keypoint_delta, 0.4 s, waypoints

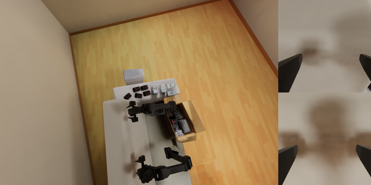R -18 1044 -419, -77 63 -11, -14 0 99, 86. L -100 1009 47, -77 62 -12, -16 0 99, 86. Camera 1329, 0 97 23, 100 0 0

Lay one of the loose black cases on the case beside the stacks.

L514509534509509489506510514
